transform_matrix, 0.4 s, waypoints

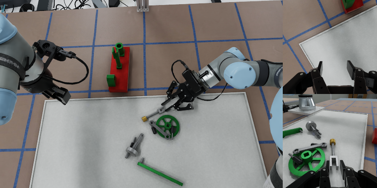R 457 -83 32, -38 78 -50, 90 43 0, 26. L 429 273 218, 0 0 -100, -42 -91 0, 57. Camera 176 -4 792, 41 2 -91, -2 -100 -4
right matrix: -0.216 0.902 -0.375 0.457 0.455 0.433 0.779 -0.083 0.864 -0.003 -0.503 0.032; gripper: 0.026
left matrix: 0.909 -0.417 0.002 0.429 -0.417 -0.909 0.004 0.273 0.000 -0.004 -1.000 0.218; gripper: 0.057

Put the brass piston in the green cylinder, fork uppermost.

right matrix: -0.215 0.901 -0.377 0.451 0.454 0.434 0.778 -0.074 0.865 -0.004 -0.502 0.026
